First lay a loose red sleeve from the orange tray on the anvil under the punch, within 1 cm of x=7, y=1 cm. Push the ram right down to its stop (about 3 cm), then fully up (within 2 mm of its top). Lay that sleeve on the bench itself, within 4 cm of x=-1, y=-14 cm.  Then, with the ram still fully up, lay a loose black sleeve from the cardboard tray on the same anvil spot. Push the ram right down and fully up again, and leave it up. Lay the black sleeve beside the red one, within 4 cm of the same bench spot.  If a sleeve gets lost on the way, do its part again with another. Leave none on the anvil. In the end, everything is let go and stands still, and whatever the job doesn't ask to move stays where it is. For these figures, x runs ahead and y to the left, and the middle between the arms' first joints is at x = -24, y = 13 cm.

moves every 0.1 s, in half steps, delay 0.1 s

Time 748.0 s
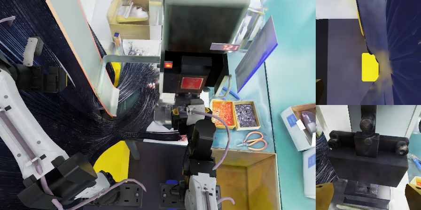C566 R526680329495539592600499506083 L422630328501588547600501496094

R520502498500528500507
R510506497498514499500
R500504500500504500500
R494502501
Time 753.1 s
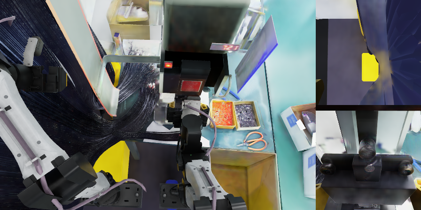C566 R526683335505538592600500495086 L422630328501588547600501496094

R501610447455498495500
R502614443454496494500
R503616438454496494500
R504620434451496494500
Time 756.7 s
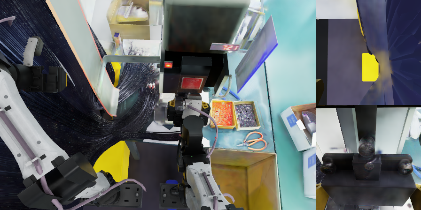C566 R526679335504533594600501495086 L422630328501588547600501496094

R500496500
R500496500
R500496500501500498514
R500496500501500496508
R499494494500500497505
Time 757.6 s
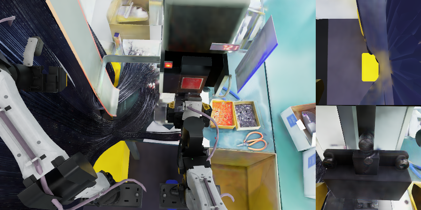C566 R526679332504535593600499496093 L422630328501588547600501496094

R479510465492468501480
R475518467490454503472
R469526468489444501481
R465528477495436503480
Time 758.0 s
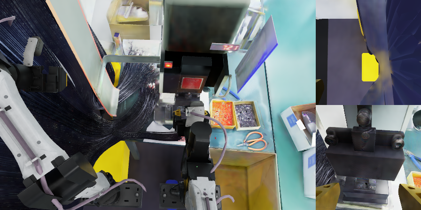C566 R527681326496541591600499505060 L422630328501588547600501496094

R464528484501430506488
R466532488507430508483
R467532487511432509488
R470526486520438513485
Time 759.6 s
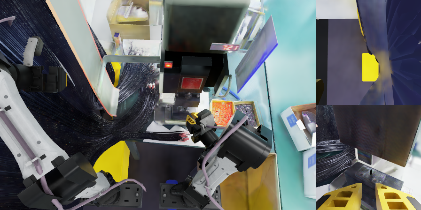C566 R529694328450520584586501551014 L422630328501588547600501496094

R489500517497498500500
R493498515
R497498510
R498496509
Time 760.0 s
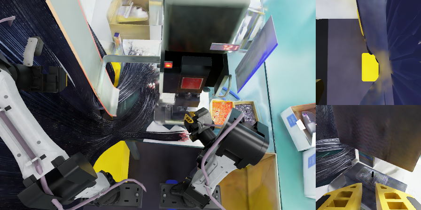C566 R528695329450522584586501551014 L422630328501588547600501496094

R498496509
R498496509
R497496508
R498496506
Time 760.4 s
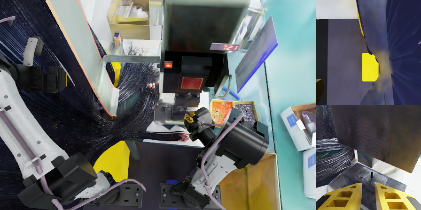C566 R528695330450522584586501551014 L422630328501588547600501496094

R498498503
hold
hold
hold
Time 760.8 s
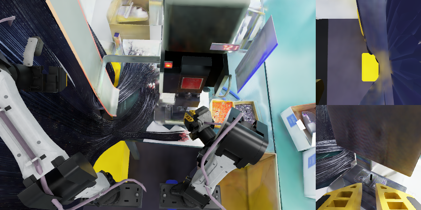C566 R527695330449521584586502551014 L422630328501588547600501496094

hold
R502500504499502502500
R504502508496506502500
R506504518494512501500
R507504526493518499500
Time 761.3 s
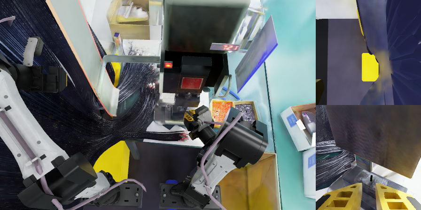C566 R527695331449522584586503551014 L422630328501588547600501496094

R508504529494522498500
R507504526494522495500
R507508521492520497500
R506508518492518497500
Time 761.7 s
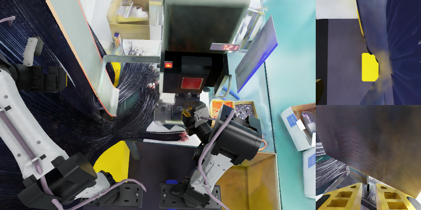C566 R526695334455524586589503546013 L422630328501588547600501496094

R506504515495514496500
R504502511498512496500
R504500508500508497500
R502500504500504497500
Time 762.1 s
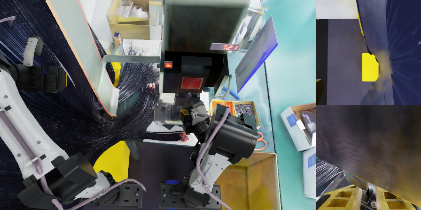C566 R525696336459528587591503542013 L422630328501588547600501496094

R502502501
R502504501
R503504500
R503506500498502496500
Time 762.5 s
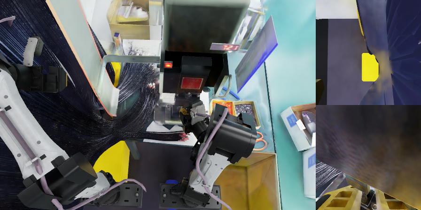C566 R525696337459527587591502542013 L422630328501588547600501496094

R501510498
R501508498
R501506498497502498486
R503506500498502499486
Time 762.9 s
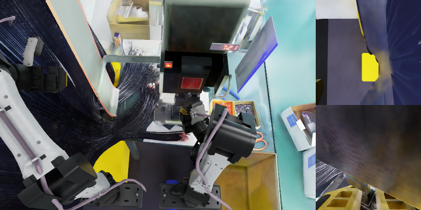C566 R525697337459528587591503541008 L422630328501588547600501496094

R504506498
R504506498
R502506497
R504502495501498498499
R503498492503496500499
R500494487506490499499
R498492480507484501499
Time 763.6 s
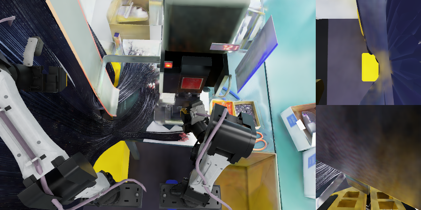C566 R524697337459528587591503542002 L422630328501588547600501496094

R500486472510478503499
R501482463515476504499
R500482462515478504499
R491488463512478502499
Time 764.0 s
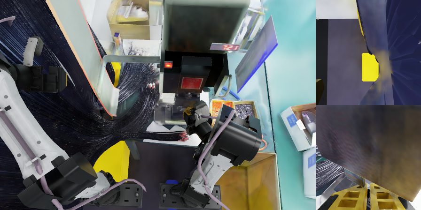C566 R527694335454523585588503547001 L422630328501588547600501496094

R492492465509480502499
R492494468509484502499
R499496476504492501499
R505502481
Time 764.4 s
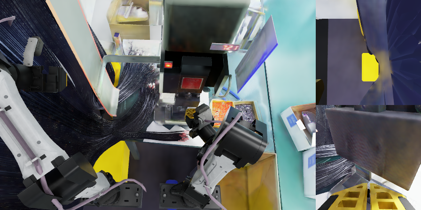C566 R527692332447518583585502553001 L422630328501588547600501496094

R510508485497502500499
R509500489
R505498491
R502498491
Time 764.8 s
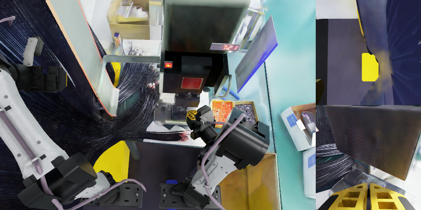C566 R528693330447519583585504553001 L422630328501588547600501496094

R501498493
R501498493
R499500492
R499500494
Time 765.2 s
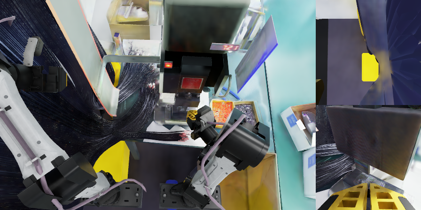C566 R528693330447518583585503553001 L422630328501588547600501496094

hold
hold
hold
hold
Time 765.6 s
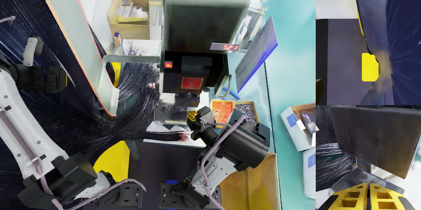C566 R528693330447518583585503553001 L422630328501588547600501496094

hold
R507500498502502494499
R514500496502504488499
R527500491498506480499
R536500490497510475499
R549496493498512468499
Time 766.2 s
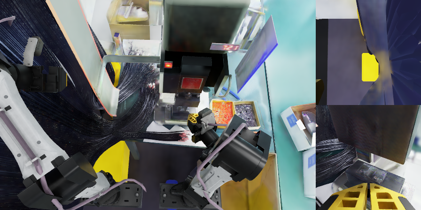C566 R530695327449524583586506551001 L422630328501588547600501496094

R556502494493514467499
R569508491487516464499
R579512491481518462499
R587522487479520463499
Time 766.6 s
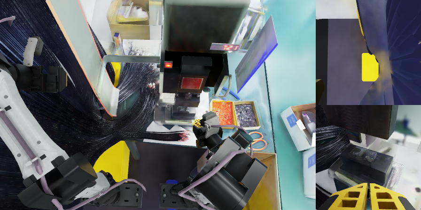C566 R536697322458538582590507543001 L422630328501588547600501496094

R594528485477520461499
R579524491482514468499
R573532492480514477499
R574544490477516484499
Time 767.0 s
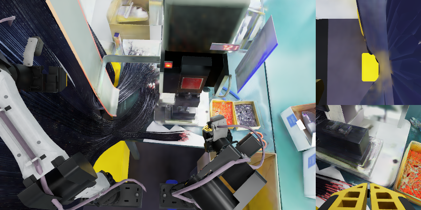C566 R546701318471553580594501533001 L422630328501588547600501496094

R568552485475518493499
R567554487477518494499
R564550490480516497499
R558544495482514496499
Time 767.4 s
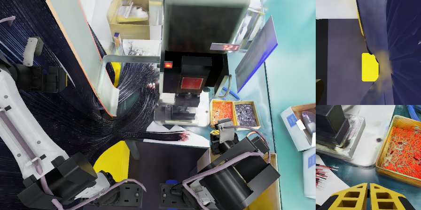C566 R555709315480563575597503524001 L422630328501588547600501496094

R550540499488510496499
R540536501492508497499
R530534501494506498499
R520530503
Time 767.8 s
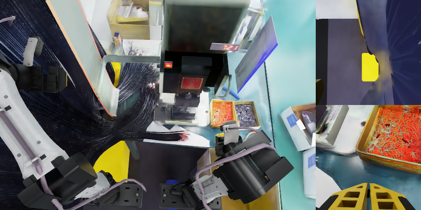C566 R561715314484567572598503518001 L422630328501588547600501496094

R516526505
R513524506
R509524505
R509520505
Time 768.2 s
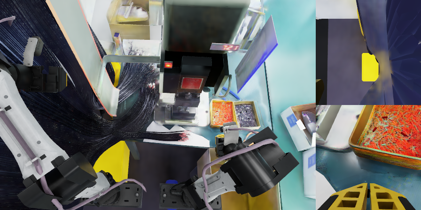C566 R562718314485568572598502518001 L422630328501588547600501496094

R509522505
R509522505500500500499
R509518505
R508512503
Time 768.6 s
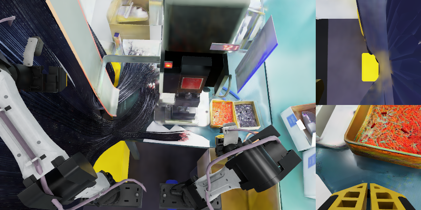C566 R562721314486568572598502518001 L422630328501588547600501496094

R509508505
R508508506
R508506506
R508506506
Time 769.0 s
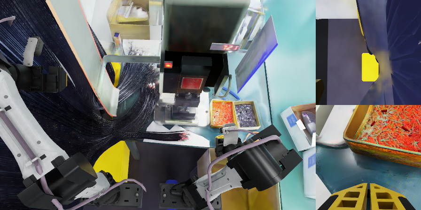C566 R562721314486568572598502517001 L422630328501588547600501496094

R506504505
R505502504
hold
hold
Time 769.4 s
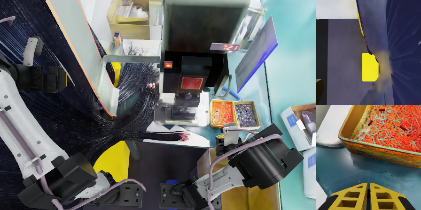C566 R563722314486568572598502517001 L422630328501588547600501496094

hold
R500500500500500500514
R500500500500500500512
R502498501501500498508
R503496502
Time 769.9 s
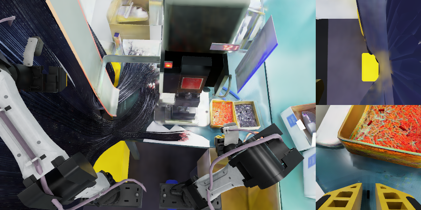C566 R563722315486568572598502517013 L422630328501588547600501496094

R508486506502500494500
R514476508505500491500
R511460506505500491505
R507448501503500490505
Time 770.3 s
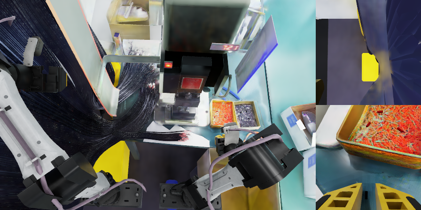C566 R564721315487568572598501517014 L422630328501588547600501496094

R503446492494500488513
R501452486487500487510
R508458473474502484520
R515458468465502483516
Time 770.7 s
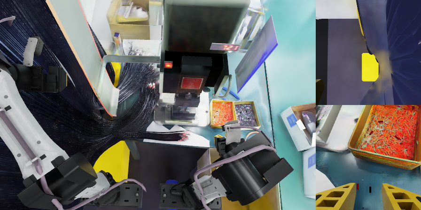C566 R563714313487571569599501517031 L422630328501588547600501496094

R516458470465500483520
R515460471467500484513
R508468481476500489510
R502474488485498493505
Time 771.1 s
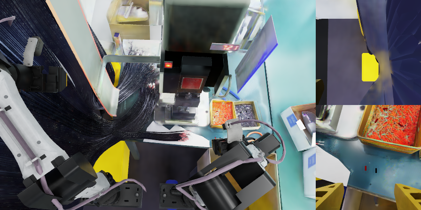C566 R562708307488583555598503517056 L422630328501588547600501496094

R504482495492498494500
R506488499497500495500
R506490502499500494500
R504490501
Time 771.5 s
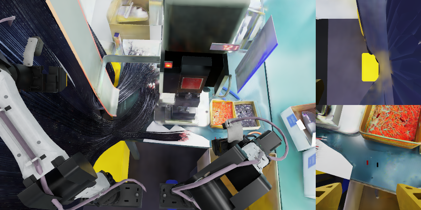C566 R562706306488585550598504517059 L422630328501588547600501496094

R504490501
R504490501
R503490502
R503494502
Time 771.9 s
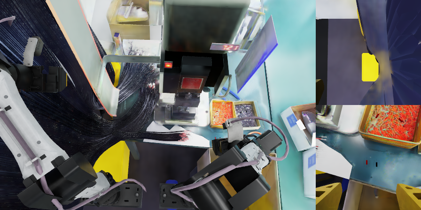C566 R562706306489586551598503517059 L422630328501588547600501496094

hold
hold
hold
hold
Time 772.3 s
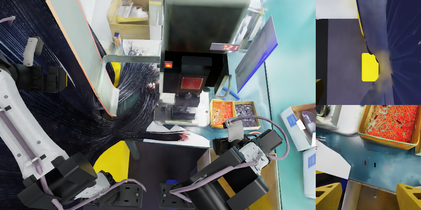C566 R563705306489586550598502517059 L422630328501588547600501496094

hold
hold
hold
hold
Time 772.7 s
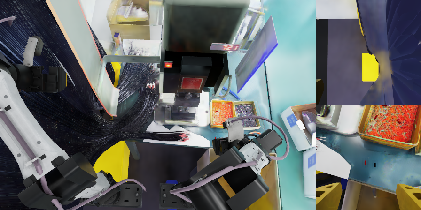C566 R563705306489586550598502517059 L422630328501588547600501496094

hold
hold
hold
hold
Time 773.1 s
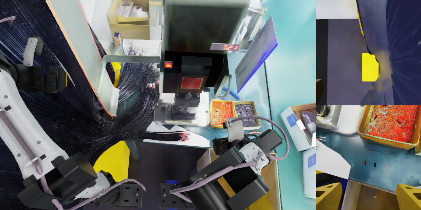C566 R563705306489586550598502517059 L422630328501588547600501496094

hold
hold
hold
hold
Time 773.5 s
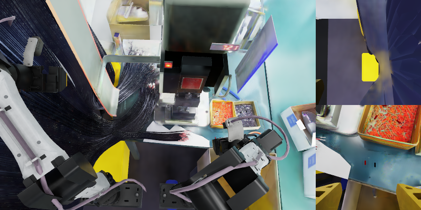C566 R563705306489586550598502517059 L422630328501588547600501496094

done
